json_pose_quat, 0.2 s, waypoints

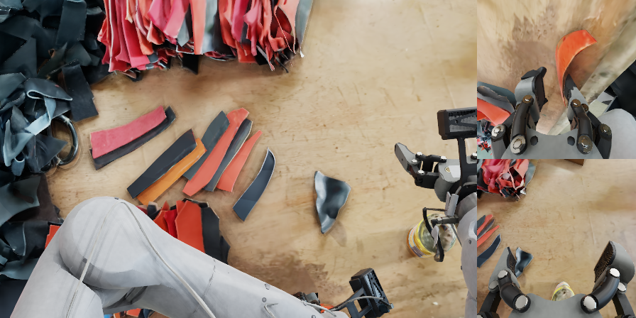R 462 -237 205, 81 14 -57, 16 -99 -2, 121. L 201 -60 39, 22 4 -98, -86 -46 -21, 25. Camera 191 50 1025, 27 1 -96, 4 -100 0
{"right": {"position": [0.462, -0.237, 0.205], "rotation": [0.043, -0.884, -0.065, -0.460], "gripper": 0.121}, "left": {"position": [0.201, -0.060, 0.039], "rotation": [0.074, -0.850, 0.515, -0.082], "gripper": 0.025}}

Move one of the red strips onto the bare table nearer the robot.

{"left": {"position": [0.203, -0.060, 0.042], "rotation": [0.074, -0.850, 0.514, -0.084], "gripper": 0.030}}
